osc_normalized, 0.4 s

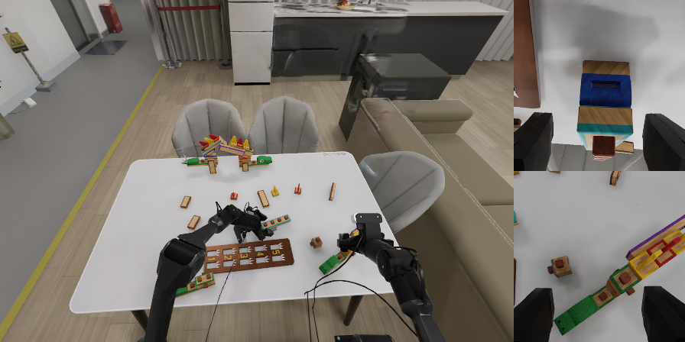R 270 -304 232, 67 -3 -75, -5 -100 0, 60. L 433 -45 45, 21 -67 -72, 95 31 -2, 62. Camera -68 23 907, 69 -3 -72, -5 -100 0

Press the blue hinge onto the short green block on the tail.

[0.000, 0.000, 0.000, 0.000, 0.000, 0.000, -0.51, 0.018, -0.030, -0.057, 0.000, 0.000, 0.000, -0.51]
